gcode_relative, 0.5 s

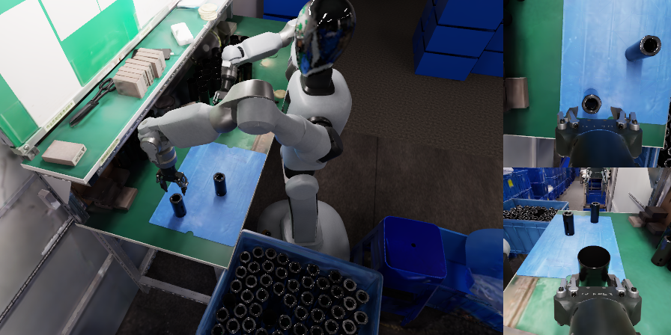R 350 -230 118, 24 78 -57, 96 -28 1, 52. L 506 218 145, 0 0 -100, -96 27 0, 67. Camera 257 899 1093, -3 -64 -77, -100 5 0

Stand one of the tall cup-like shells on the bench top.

T1 G91 G1 X-0.5 Y-0.1 Z-18.1 A0.0 B0.2 C-0.1 S30.4
T2 G91 G1 X0.0 Y0.0 Z0.0 A0.0 B0.0 C0.0 S68.3
